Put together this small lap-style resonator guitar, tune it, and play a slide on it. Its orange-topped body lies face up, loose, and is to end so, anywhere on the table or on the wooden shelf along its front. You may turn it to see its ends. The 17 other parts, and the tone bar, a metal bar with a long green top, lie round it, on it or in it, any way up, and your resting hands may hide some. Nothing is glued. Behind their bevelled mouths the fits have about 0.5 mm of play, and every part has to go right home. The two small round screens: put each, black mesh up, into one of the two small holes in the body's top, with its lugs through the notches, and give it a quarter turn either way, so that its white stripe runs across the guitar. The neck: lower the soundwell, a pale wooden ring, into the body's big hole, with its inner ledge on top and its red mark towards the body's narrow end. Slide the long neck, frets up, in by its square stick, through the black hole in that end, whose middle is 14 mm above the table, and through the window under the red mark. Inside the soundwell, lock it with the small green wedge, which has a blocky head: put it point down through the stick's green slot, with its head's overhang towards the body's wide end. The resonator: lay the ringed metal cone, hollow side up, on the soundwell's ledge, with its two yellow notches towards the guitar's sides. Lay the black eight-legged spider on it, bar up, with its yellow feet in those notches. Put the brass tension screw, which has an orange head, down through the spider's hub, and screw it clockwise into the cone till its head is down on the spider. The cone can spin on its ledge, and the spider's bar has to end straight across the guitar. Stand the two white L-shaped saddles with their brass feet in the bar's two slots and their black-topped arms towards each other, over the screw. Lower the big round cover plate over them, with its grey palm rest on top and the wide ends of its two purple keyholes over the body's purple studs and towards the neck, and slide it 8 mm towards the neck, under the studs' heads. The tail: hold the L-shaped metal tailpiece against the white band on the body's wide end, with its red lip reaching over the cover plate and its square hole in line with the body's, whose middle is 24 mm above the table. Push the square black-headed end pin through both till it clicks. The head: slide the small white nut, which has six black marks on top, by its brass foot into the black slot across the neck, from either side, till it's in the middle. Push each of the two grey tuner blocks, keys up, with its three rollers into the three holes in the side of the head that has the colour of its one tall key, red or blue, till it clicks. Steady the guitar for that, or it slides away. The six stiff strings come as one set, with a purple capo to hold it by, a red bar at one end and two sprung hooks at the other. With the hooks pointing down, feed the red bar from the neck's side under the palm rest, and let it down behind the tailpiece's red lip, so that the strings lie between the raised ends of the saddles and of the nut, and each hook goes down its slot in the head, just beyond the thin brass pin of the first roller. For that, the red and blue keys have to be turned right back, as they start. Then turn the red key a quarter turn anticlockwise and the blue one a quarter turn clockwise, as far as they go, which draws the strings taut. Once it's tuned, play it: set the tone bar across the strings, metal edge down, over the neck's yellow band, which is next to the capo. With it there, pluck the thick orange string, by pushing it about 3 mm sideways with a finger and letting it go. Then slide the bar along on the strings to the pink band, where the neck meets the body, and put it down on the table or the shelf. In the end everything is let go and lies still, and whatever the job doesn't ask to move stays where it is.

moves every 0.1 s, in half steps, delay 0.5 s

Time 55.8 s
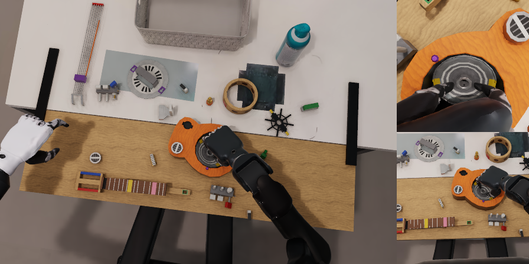C579 R509755283478597486441499581031e566721218 L414717285553585499545474585060e363710204

R500500500500500500483
R500500500500500500483
R500500500500500500483
R502498502
R504496501
R508494503
R508494503
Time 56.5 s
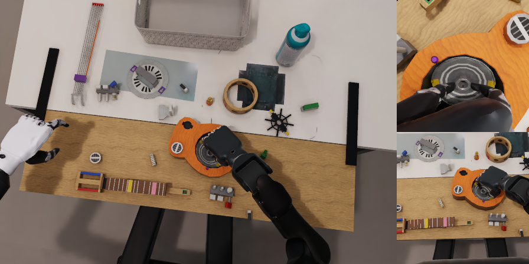C579 R509755283479597486440499580022e566721218 L414717285553585499545474585060e363710204

R506496501
R504496501
R504496501
R502498502
R502496502
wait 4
R504496503
R509492505500500502490
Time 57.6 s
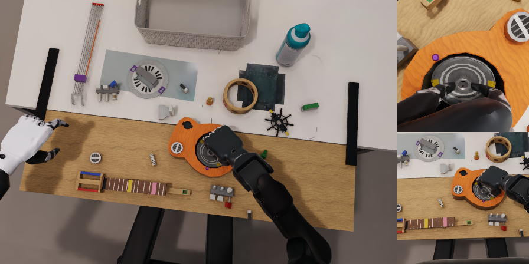C579 R509754283479597486440499580022e566721218 L414717285553585499545474585060e363710204

R511486505
R508486503
R504480503
R500472502
R500466502
R500466502
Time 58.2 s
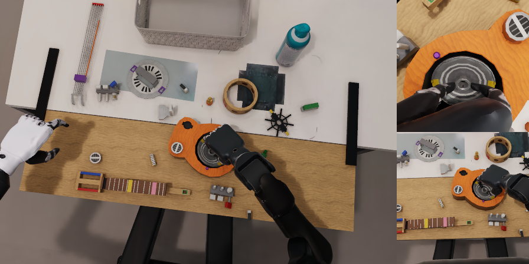C579 R510753284478597486440498580022e567720219 L414717285553585499545474585060e363710204

R500466502
R500464502
R501458504
R501452504
R501468504
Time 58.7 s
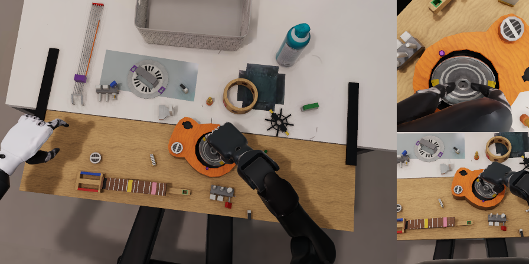C579 R511748284478597485440498580022e568718220 L414717285553585499545474585060e363710204

R499484504e511484505
Re508490501
hold
hold
hold
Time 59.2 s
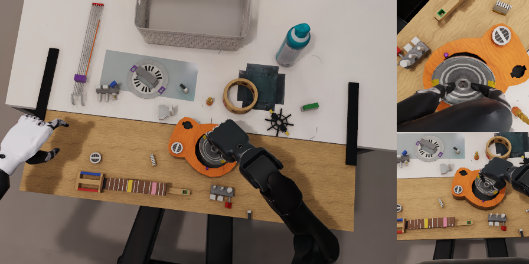C579 R511739284478597486440498580022e569714222 L414717285553585499545474585060e363710204

hold
hold
hold
R526488495501502496490
R551476491503502492490
R573488488504504487490
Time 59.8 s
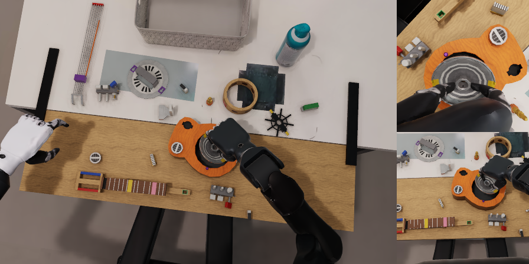C579 R511738284478597486440498580022e570712223 L414717285553585499545474585060e363710204

R583506489504506487490
R583520483502504486490e560478462
R559518488501504490490e545478474
R559516488503504490490
R567516489505502489490
R576522482502502486490
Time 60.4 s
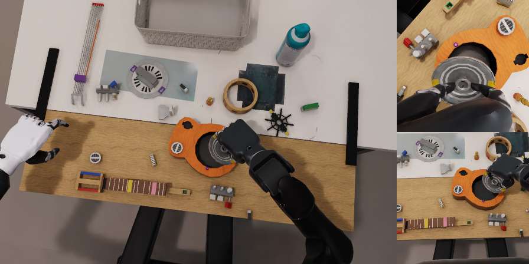C579 R519735283482598489441499581022e576710221 L414717285553585499545474585060e363710204

R559520486501504490490
R557518487501504490490
R565520485502502488490
R577522484502502486490
R557518487501504490490
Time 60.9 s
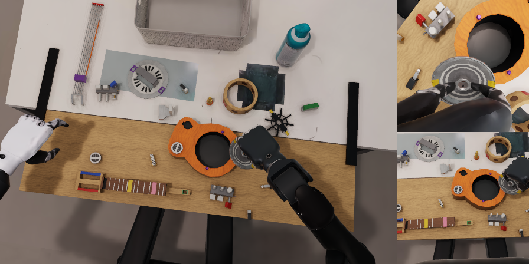C579 R534739280491599492443501582022e586707214 L414717285553585499545474585060e363710204

R557518487501504490490
R565520487503502490490
R579522484502504486490
R561518486501506490490
R553516487501504492490e523478475
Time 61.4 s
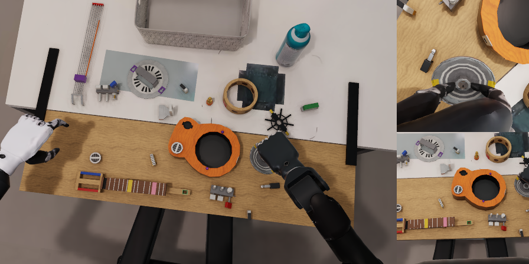C579 R548743278500600495445504583022e592705206 L414717285553585499545474585060e363710204

R553518487501502492490e523476477
R561518486500504488490
R553514489501504490490
R537512489499502494490
R527516490499500494490
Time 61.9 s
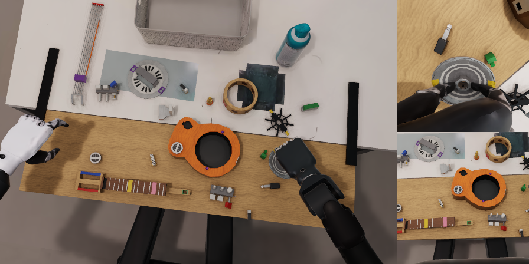C579 R561747275507600497447506585022e597703199 L414717285553585499545474585060e363710204

R521518493
R515520494e505490495
R513518494e506488497
R518514496499502496490
R516508500
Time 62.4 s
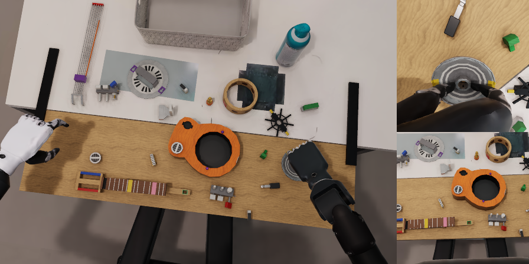C579 R571749274513599500449507586022e601699195 L414717285553585499545474585060e363710204

R514510498
R510508497
R506506497
R504504497
R502504498
